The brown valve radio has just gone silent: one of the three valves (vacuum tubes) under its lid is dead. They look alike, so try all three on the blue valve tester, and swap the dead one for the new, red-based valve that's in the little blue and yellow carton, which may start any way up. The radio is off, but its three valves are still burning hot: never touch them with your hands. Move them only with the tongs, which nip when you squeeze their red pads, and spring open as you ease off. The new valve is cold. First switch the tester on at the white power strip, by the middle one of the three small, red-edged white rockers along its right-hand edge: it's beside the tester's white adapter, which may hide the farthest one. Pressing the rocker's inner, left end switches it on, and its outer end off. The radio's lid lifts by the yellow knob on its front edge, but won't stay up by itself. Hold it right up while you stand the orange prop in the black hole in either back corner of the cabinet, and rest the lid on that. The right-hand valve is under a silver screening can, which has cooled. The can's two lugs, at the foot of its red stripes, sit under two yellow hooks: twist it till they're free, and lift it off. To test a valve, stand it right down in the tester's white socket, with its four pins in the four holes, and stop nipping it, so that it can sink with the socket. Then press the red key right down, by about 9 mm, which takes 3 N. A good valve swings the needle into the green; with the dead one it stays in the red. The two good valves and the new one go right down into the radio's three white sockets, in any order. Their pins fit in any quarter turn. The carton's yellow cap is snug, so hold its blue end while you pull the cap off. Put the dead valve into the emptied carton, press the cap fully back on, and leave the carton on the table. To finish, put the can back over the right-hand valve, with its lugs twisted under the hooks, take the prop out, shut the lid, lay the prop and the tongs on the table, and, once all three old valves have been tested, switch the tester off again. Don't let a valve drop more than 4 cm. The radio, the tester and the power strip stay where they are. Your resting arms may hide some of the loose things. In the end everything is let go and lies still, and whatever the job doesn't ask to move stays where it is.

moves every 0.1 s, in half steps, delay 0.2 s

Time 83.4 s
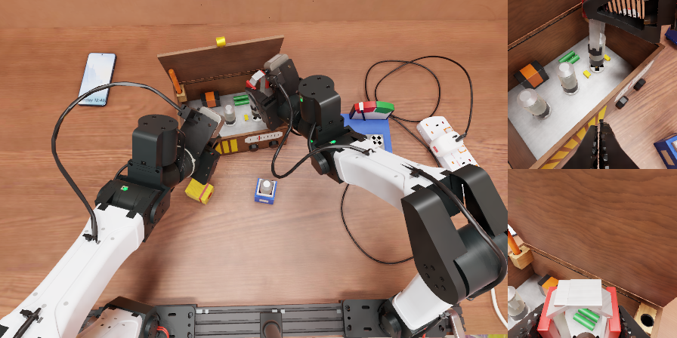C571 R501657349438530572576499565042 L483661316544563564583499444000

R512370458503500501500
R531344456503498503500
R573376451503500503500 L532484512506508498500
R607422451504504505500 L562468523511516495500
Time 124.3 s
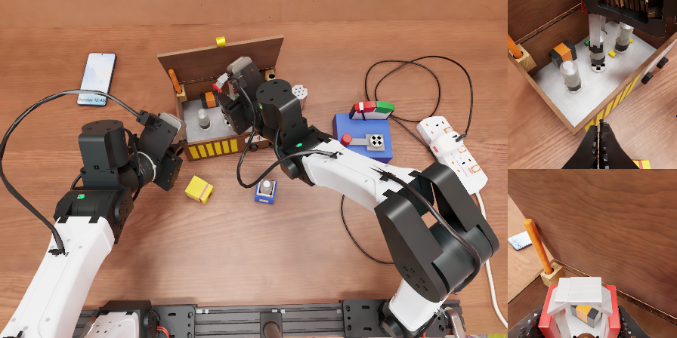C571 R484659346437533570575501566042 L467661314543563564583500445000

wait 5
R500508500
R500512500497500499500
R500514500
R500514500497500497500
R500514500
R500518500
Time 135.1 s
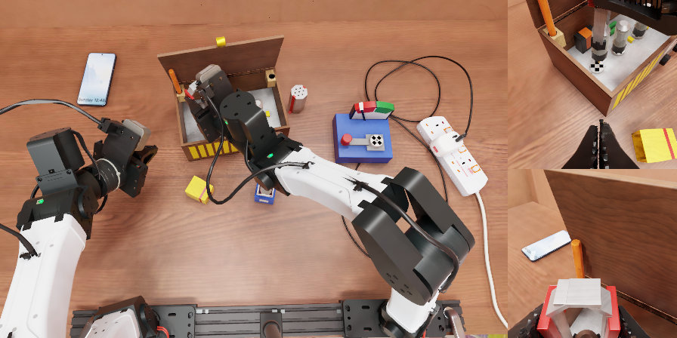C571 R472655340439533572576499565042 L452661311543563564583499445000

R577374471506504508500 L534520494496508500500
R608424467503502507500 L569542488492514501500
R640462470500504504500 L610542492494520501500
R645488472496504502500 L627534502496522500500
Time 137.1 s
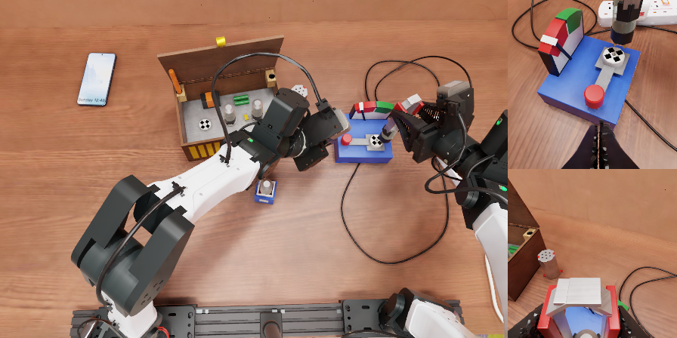C571 R570647328457536583589500546042 L542671320575560529537499407000

R487510490500492504500 L518498501501506497500
R487508490500492504500 L518500501501506497500
R487506490500492504500 L515500500
R487506490500492504500 L509500500
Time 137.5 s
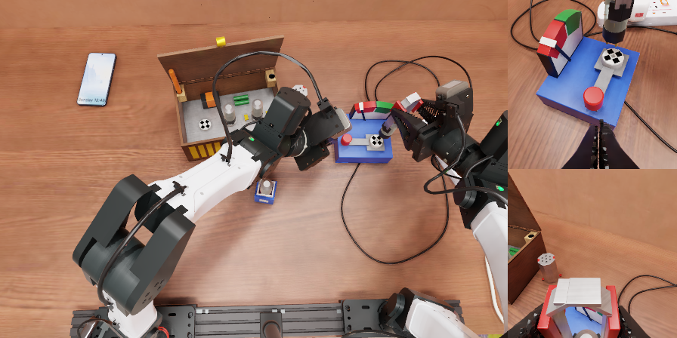C571 R570647329456534583588499547042 L543671320575559528536499407000

R492506492500494504500 L504498500
R496502495 L503496503
R497502497
hold
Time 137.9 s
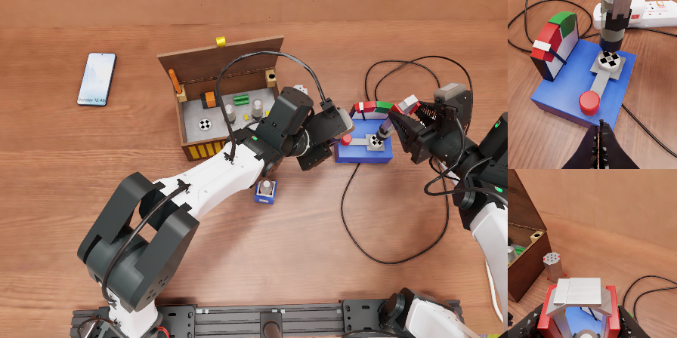C571 R569648328453534582587501550042 L544671320576559527535499406000

hold
hold
hold
R501504502498502501500
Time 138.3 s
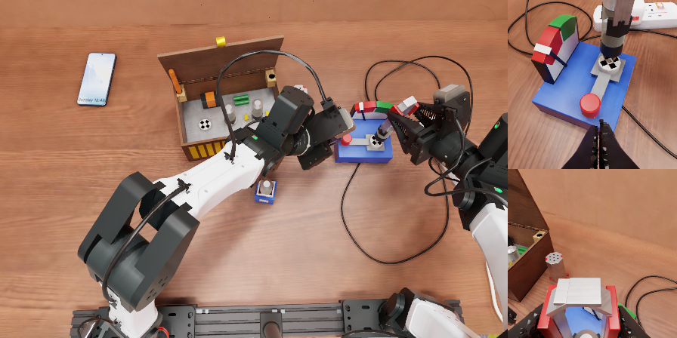C571 R569648327452533581586501550042 L544670320576559527534499406000

R502510504494502502500
R501514506495502504500
R501510506
R501504502
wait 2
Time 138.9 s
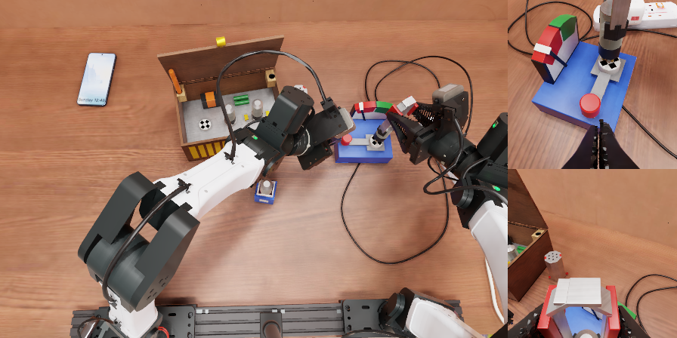C571 R569649328452534581587502550042 L544670320576559527534499406000

R500508500494502502500
R500514500493500503500
R501516502493500503500
R501516502493500503500
R501516502494500502500
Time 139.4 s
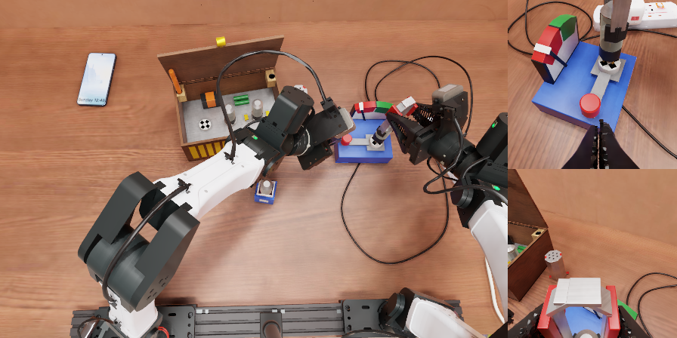C571 R569651328452535580587504550042 L544670320576559527534499406000

R501514502
R501510502
R500506500
hold
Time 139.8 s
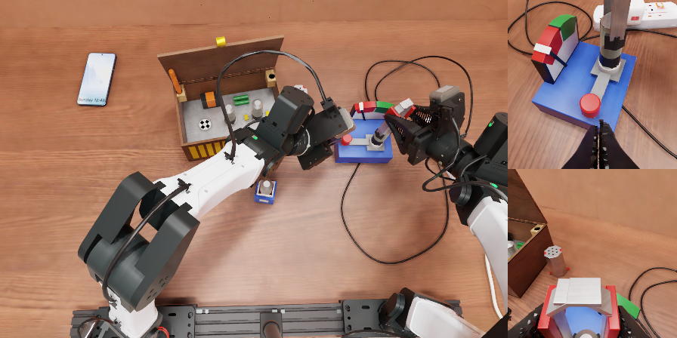C571 R569653329452536580587506550042 L544670320576559527534499406000

hold
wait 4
R499500498498500501515 L516506513
R499496498500500500515 L535512526501498502500
R499496498499500498509 L545516528
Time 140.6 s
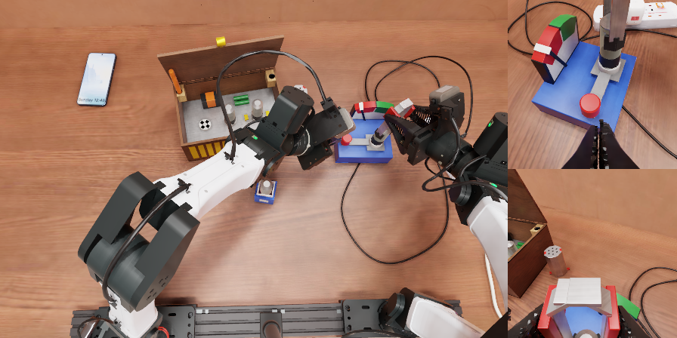C571 R569653329452536580586506550048 L545670320576558527534499406000

L545516524499500503500
R500494500 L520532511495498504500
R500492500 L497548499493496505500
R500492500 L493546499497496503500
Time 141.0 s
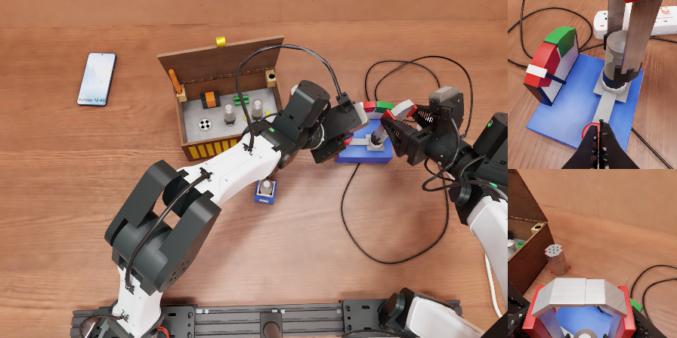C571 R569653328451537579586507550058 L553673324577558526532500405000

R501492502 L494542501
R501490502 L493546499495496504500
R501490502 L493544499495496504500
R501490502 L490536498495496504500
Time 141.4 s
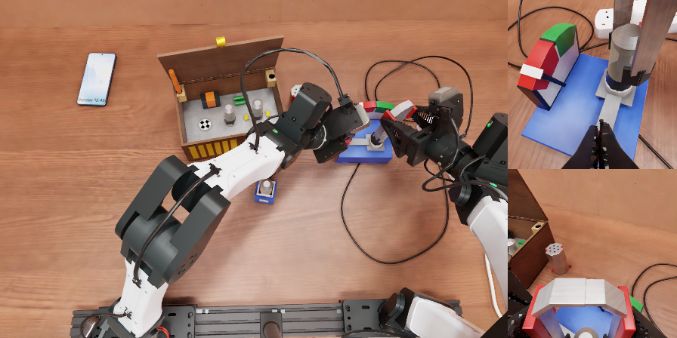C571 R569654328451538579586508550058 L554677325578557527532501405000

R502490504 L489536494493496505500
R502490504 L486536493493496505500
R502490504 L485536491492496506500
R502490504 L484536489492496506500
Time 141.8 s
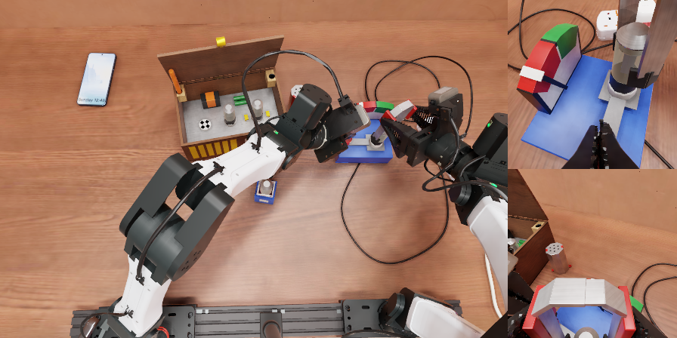C571 R569654328451538579586507550058 L555677326578555528532502405000

R502492504 L484536489492496508500
R502494504 L484534489491496508500
R501496502 L486528493492496508500
L491522495495498504500
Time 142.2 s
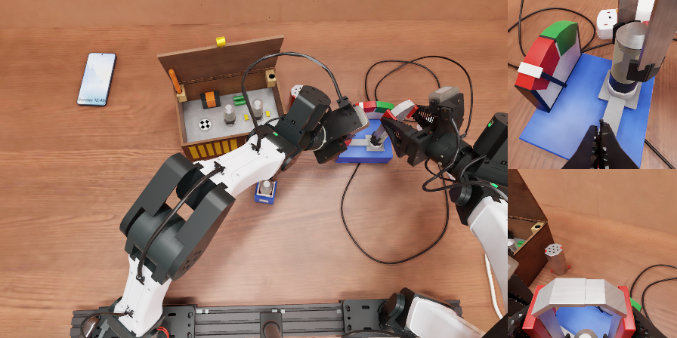C571 R569653328452537579587506550058 L554678326578556528533501405000

L494516496
L495514498
L495514498
L501458506504498498500
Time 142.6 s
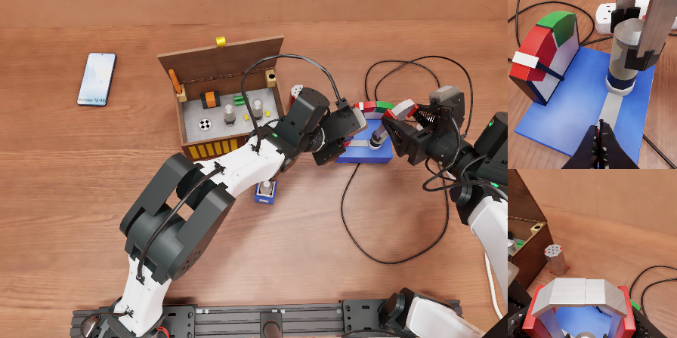C571 R569653328452537579587506550058 L554679325578557527533500406000

L506402515511498491500
R501484508504500500500 L485408506508498492500
R504470514508500499500 L465420500506498493500
R503446512508500499500 L443428483504500494500
R501432508 L429422476508500492500
R489424500 L409406472512504488500
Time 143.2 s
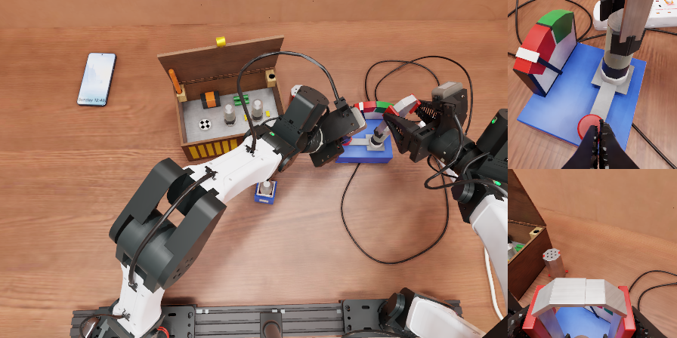C571 R569649330452535580587504550058 L548678321574562525535497406000

R480424498504500498500 L396402467516512487500
R435466471501504502500 L380412460514516487500
R397508449496508506500 L374424456515520489500
R376532434494514511500 L374428450517522488500
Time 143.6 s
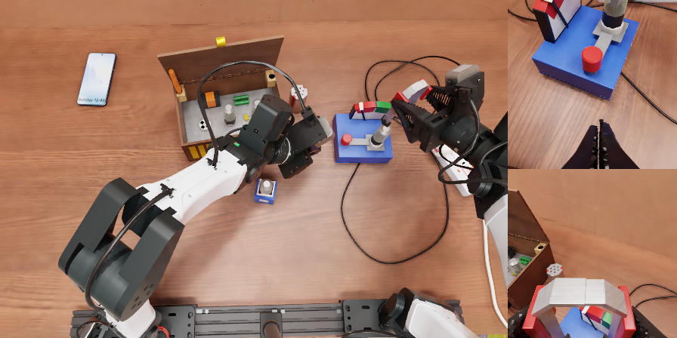C571 R566635329452533581586500550058 L528675314572564525537494407000

R381546436490522513500 L376426451520524487500
R391552445490528513500 L378426450522526486500
R402558451490534513500 L379426452527526486500
R412578458489538509500 L384420463533528486500
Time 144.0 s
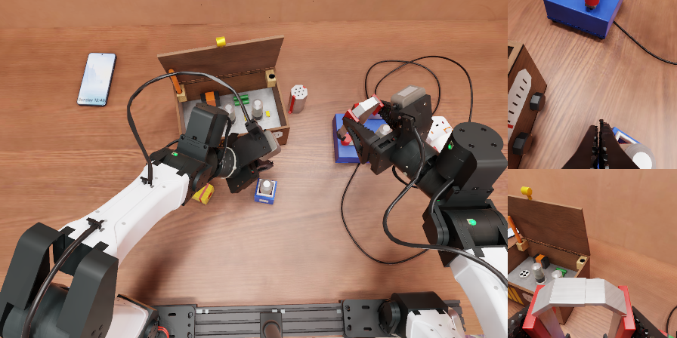C571 R538634316447527580584500555058 L502673304571568518534489407000

R418594461490540507500 L387414475540528487500
R428604464491542504500 L414434483539528490500
R436614467491542500500 L440450493540528491500
R462598477493540499500 L474452509540524491500
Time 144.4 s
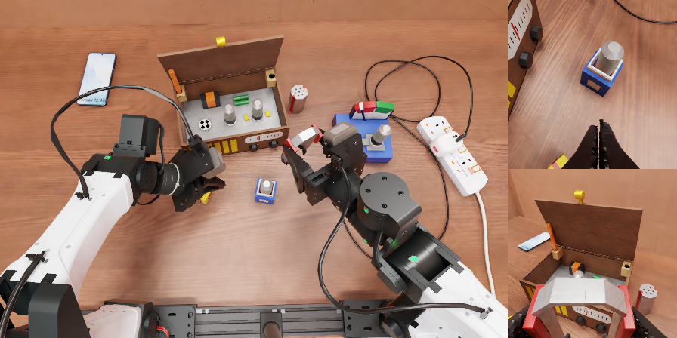C571 R514640305448523583585505552058 L480671294572568511530483406000

R483580486495534498500 L491452524538518492500
R511556495495528498500 L502452530533512490500
R522544499496520495500 L505452531526506491500
R522536501496514495500 L504454529524504490500
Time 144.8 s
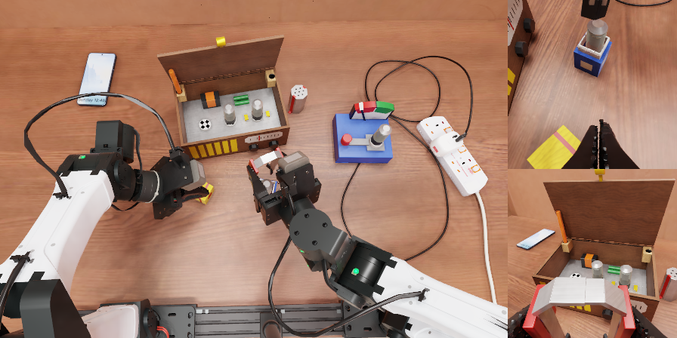C571 R504649301457523588590507542058 L476671291573567510521491403000

R517538499495510493500 L504454529522502490500
R512538497495506493500 L503462523517502493500
R511540495495504493500 L504472514513502494500
R509534496496504495500 L501482508509500496500
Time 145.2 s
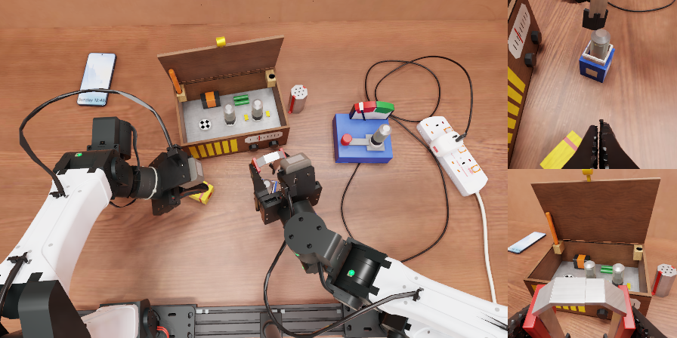C571 R506649302462523590592507538058 L476668294575565512520496402000

R506522498 L500490504
R502508499 L499496503
hold
hold
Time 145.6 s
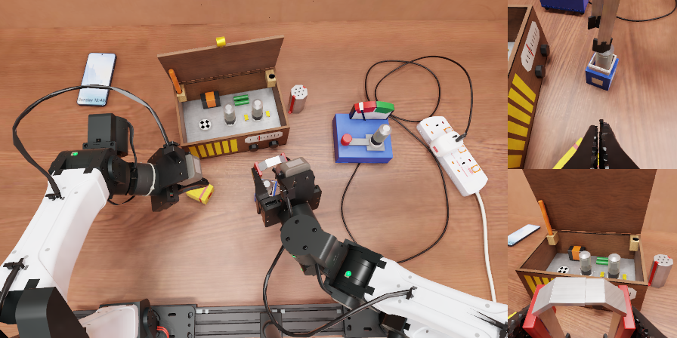C571 R507653302464525590593506536058 L477665295577563514519499402000

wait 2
R501514497496498495500
R501526497491498493500
R499538498490498491500
R494542501490498491500
R492542501492498491500
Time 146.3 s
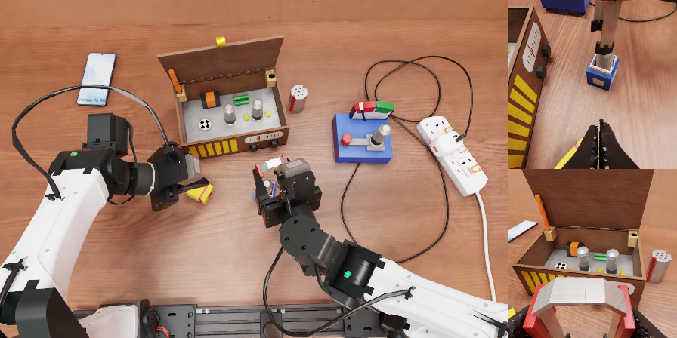C571 R508656301465528589594504535058 L477665295577562515519499402000

R492540501492498491500
R494524501496498495500
R494508501
R496498500
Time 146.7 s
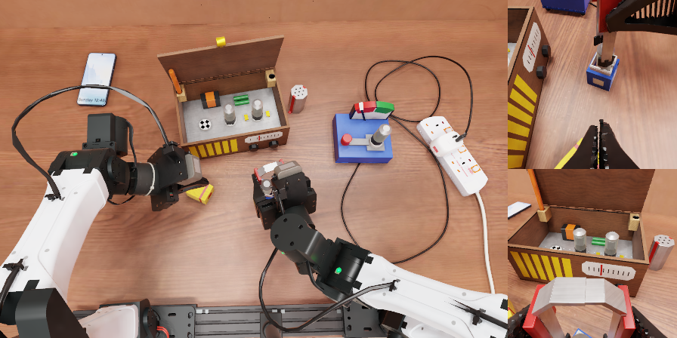C571 R507664302467534588594500535058 L477665295577562515519499402000

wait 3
R496500500
hold
R497500499498498501478
R498500501498500501478
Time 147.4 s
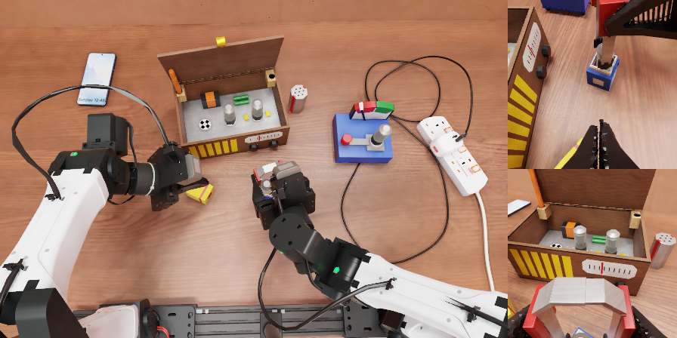C571 R507664301467534588594500535058 L477665295577562515519499402000

R498498501500500500488
R501498502500500500494
R501496502500500500494
R501498502500500500494
